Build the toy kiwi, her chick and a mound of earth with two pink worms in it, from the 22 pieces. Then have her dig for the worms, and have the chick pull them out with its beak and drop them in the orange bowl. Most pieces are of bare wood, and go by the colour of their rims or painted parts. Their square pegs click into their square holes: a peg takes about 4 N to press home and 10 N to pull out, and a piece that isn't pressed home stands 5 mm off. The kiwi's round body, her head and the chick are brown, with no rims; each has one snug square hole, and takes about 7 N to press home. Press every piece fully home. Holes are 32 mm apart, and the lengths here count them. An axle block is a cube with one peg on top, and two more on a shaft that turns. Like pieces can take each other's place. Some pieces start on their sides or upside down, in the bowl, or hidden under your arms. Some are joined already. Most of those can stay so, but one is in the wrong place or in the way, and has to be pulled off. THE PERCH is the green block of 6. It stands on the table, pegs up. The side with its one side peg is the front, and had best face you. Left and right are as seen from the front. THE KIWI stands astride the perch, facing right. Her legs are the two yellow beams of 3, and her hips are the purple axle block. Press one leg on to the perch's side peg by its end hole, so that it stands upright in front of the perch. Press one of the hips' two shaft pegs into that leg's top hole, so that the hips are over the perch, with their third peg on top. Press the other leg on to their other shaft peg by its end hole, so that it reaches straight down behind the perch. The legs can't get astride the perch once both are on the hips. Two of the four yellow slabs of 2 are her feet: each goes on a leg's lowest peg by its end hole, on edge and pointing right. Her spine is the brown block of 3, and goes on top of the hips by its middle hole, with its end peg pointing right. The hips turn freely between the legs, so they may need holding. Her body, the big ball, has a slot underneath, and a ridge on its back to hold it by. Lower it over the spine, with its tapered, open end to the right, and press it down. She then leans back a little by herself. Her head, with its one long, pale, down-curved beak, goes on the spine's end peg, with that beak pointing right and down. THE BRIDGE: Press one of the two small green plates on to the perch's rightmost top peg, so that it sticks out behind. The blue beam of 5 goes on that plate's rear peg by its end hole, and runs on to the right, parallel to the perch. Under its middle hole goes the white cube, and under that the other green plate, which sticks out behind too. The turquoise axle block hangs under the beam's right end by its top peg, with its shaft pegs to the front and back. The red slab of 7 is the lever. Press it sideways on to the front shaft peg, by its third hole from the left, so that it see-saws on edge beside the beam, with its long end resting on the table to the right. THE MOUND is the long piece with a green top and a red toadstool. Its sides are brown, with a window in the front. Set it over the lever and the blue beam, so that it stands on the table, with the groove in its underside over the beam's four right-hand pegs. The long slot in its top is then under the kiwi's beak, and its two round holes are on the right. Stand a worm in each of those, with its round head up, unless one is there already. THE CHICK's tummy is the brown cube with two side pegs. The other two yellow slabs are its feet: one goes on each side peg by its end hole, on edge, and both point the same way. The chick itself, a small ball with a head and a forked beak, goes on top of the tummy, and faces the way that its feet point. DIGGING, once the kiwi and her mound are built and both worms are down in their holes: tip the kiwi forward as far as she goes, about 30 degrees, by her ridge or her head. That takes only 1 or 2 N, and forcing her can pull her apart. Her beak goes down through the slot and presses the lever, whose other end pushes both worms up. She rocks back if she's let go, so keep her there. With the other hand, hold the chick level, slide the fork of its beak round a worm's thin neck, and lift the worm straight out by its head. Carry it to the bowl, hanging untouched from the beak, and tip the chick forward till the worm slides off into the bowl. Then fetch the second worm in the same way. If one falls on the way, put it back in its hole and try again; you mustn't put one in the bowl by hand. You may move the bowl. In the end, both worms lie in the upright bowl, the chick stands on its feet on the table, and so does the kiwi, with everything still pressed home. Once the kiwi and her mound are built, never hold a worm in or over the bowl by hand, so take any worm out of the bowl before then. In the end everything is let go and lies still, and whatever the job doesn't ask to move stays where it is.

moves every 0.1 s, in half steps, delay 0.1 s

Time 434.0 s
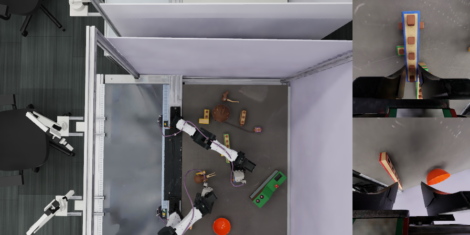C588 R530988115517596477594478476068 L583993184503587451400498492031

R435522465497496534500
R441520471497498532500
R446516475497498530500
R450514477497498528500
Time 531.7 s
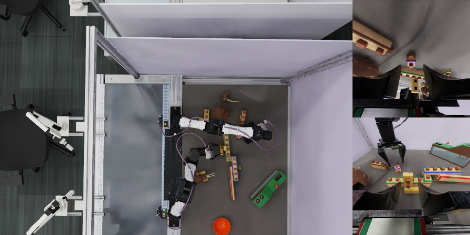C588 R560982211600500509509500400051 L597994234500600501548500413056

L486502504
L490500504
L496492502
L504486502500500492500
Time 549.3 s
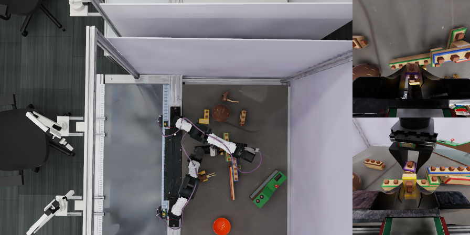C588 R568989213600500509509499400031 L580988213522598500486503401031

L500498502
L498498504
L496496504
L498496500
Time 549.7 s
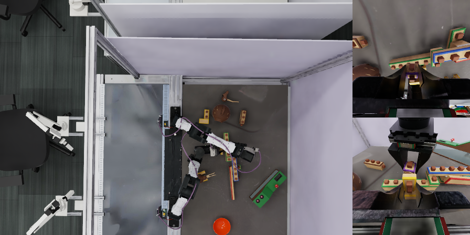C588 R568989214600500509509499400031 L580988214523597499486502401031

L496498500
L496500500
hold
hold
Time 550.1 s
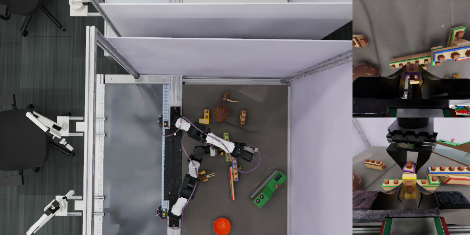C588 R568989214600500509509499400031 L579987214523597499486502401031

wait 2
L500498496494500502490
L500496494490504504490
L500494494490502504490
L500492494492502504490
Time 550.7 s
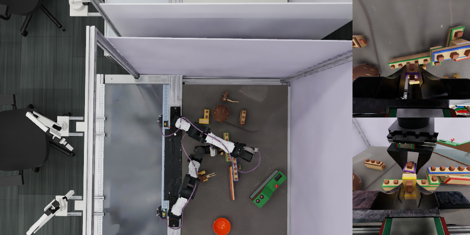C588 R568989214600500509509500400031 L579987213523597498486501401031

L498490494494500504490
L498490494494500504490
L498488492494500504490
L498486490494500504490
L498484490494500504490
L498482488494500504490
L498484490
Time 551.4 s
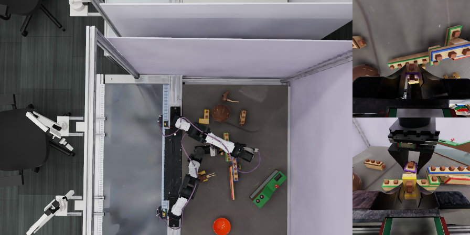C588 R568989214600500509509500400031 L579987213523597496485500401031

L500486492
L500488494
L500488494
L500490494
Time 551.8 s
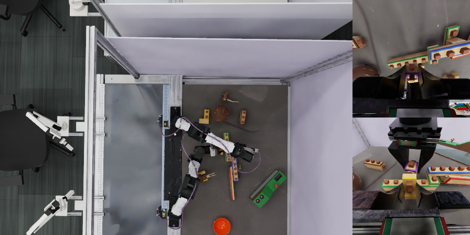C588 R568989214600500509509500400031 L579986212523597495485499401031

L500490494
L500490494
L500490494
L500490494
L500492494
L500496494
R500506500 L500500494
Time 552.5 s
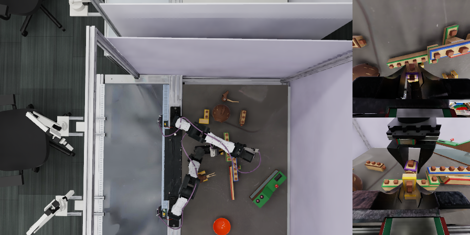C588 R568988214600499508508502400031 L579985212523597495485499401031

R500508500494498500490 L500502494
R500508500 L500502494
R498508500494498500490 L500502494
R498510500494498502490 L500504494
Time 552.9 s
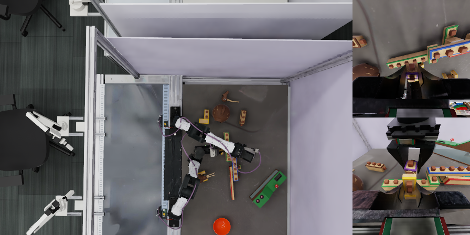C588 R568987214600499508508503400031 L579985212523597495485499401031

R498510500492498502490 L500504494
R498512498492498502490 L500506494
R498512498492498502490 L500506494
R498512498492498502490 L500506494
R498512498492498502490 L500506494
R498512498492498502490 L500506494
R498512498492498502490 L500506494
R498512498492498502490 L500504494
R498512500492498502490 L500504494
R498510500492498502490 L500504496
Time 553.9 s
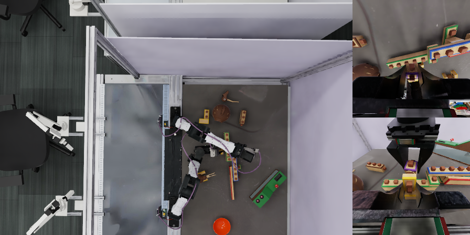C588 R568987214600499508508503400031 L579985212522597496485499401031

R498510500494498502490 L500502494
R500508500494498500490 L500502494
R500508498494498500490 L500502494
R500512500494496502490 L492498490498500502490
R500514502492496502490 L484494486500500506490
R500516502492496502490 L480494484498498508490
R502518502492494502490 L476496484498496512490
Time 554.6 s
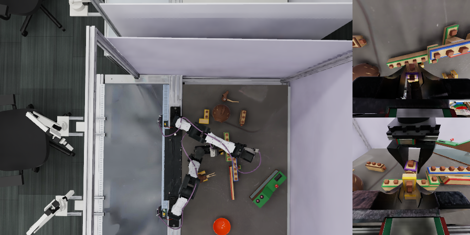C588 R568988214600499508508502400031 L579985212521598496485499401031

R502518502492494502490 L476496484496492514490
R500518504490494502490 L474496485494490516490
R500518504490494502490 L474496487494488518490
R500518504490494502490 L472496487492484520490
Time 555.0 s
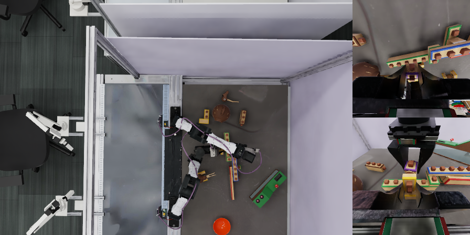C588 R568988213600499508508502400031 L579985212518598498487500401031

R500518504492494502490 L470498489492482524490
R502516504492494502490 L468498491493482526490
R502516502492496502490 L466500493491482526490
R502514500492496502490 L464500495491484526490
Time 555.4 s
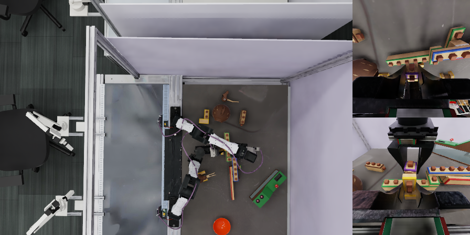C588 R569988213600499507507502400031 L579986213513599500494501400031

R502512500494496502490 L462502497493484526490
R504510500494498502490 L460502501495486528490
R504508498 L462502503494486526490
R506506496496498500490 L462502503494486526490
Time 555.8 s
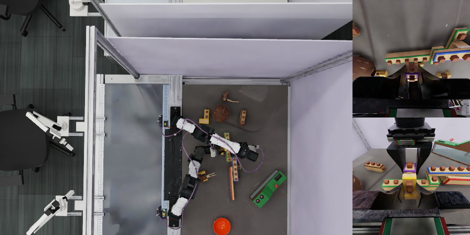C588 R569988213600499507507502400031 L578987213507600500500500400031

R506504496 L460502505496488526490
R508502494496500500490 L458504507498490526490
R512502492498502500490 L444502505495494528490
R516500488 L432500505493496532490
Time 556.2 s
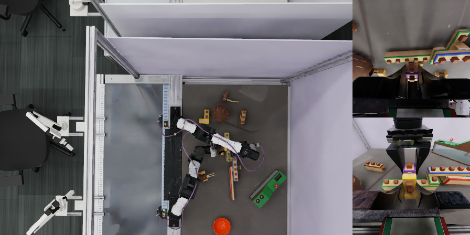C588 R569988213600499507507502400031 L577987214504600499505499400031

R522498486498504500490 L416500506491498536490
R526498482 L400498506493498542490
R526498482 L402498508501500540490
R526492484502506498490 L410490508509502536490
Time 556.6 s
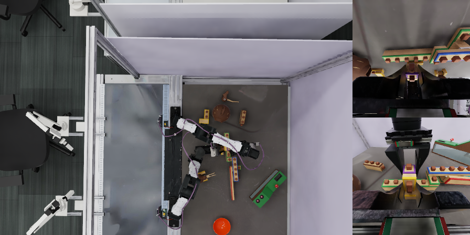C588 R569989213600500508508500400031 L576988214500600496507496400031

R526490484504506498490 L412486510515502536490
R526490484504506498490 L412486510521502536490
R526490484504506498490 L412486510519502536490
R524492484502506498490 L410488512515502536490
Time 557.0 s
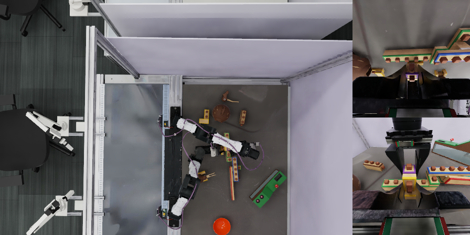C588 R569988213600500508508500400031 L576988214500600499507499400031

R524492484 L410490510505502536490
R524492484 L410490508497502536490
R518494488502504498490 L428492507497500528490
R512496492502502498490 L442494505498500520490
R508496494 L454492505498500516490
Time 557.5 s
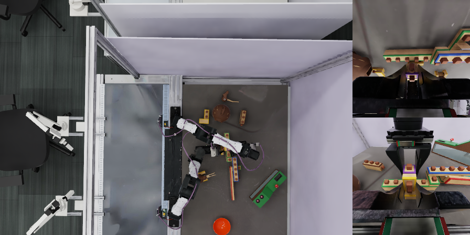C588 R569989213600500508508500400031 L576988214500600499507499400031

R506496496502500498490 L460492505498500512490
R504496498 L466492505498500510490
R502496498 L474492502498500506490
R500498500 L480492502498500504490
R498498500500498498490 L486492502498500502490
R496498502 L492492502496498498490
R494500504 L498492502496498496490
R494500504 L498492502
L496492502
L496492502
L496492502
L496492502
L496492502
L496492502
L496492502
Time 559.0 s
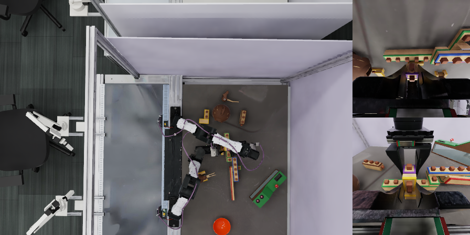C588 R569989213600500508508499400031 L576988214501600499507499400031

L496492502
L496494502
L496494504
L496494504
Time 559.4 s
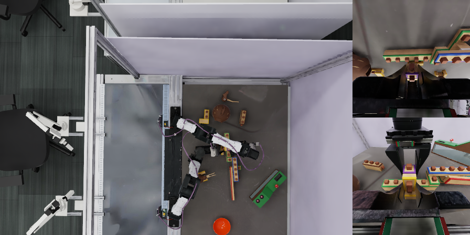C588 R569989213600499508508500400031 L576988214501600498508498400031

L496494502
L496494502
L496494504
L496494504
L496494502
L496494504
L496494504
L496494502
L496494502
L496494502
L496494504
L496494502
L496494502
L496494502
R500498494502502500490 L498494508502500500490
R502498490502504500490 L500496514504500498490
R504496486502506500490 L500498520506500498490
R504496482504510500490 L502498526510500498490
R506494480504510500490 L505500530510502498490
R506496480502510500490 L503500528512502500490
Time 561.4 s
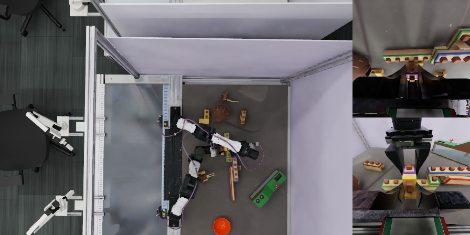C588 R569988213600499508508500400031 L576988214502600497508497400031

R506496480502510500490 L502500526512502500490
R506496480502510502490 L502500526512502500490
R506496480502510500490 L502500526512502500490
R506496480502510500490 L502500526512502500490
R506496480502510500490 L502500526510502498490
R506496480502510502490 L502500526512502500490
R506496480502510502490 L502500524510502498490
R506496480502510500490 L500500524510502500490
R506496480502510500490 L502500524510502498490
R506496480502510500490 L500500524510502500490
R506496480502510502490 L502500524510502500490
R506496480502510502490 L500500524510502500490
R506496480502510500490 L502500524510502498490
R506496480502510500490 L502500524510502498490
R506496480502510500490 L502500524510502498490
R506496480502510502490 L502500524510502500490
R506496480502510502490 L502500524510502500490
R506496480502510500490 L500500524510502500490
R506496480502510500490 L502500524510502498490
R506496480502510500490 L502500524510502498490
R506496480502510502490 L502500524510502498490
R506496480502510502490 L502500524510502500490
R506496480502510500490 L502500524510502500490
R506496480502510500490 L500500522510502500490
R502498490502506500540 L502500512504502500537
R500498500500500500540 L500500500500500500537
R500498500500500500540 L500500500500500500534
R500498498500502500516
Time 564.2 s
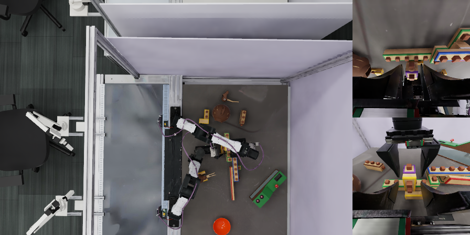C588 R569988214600499509509500400068 L576988214502600497508497400065

R502498494500504500511 L502502504
R504498490502506500507 L502504506
R504500488502508500500 L502498506
R504500488502508500500 L502492506
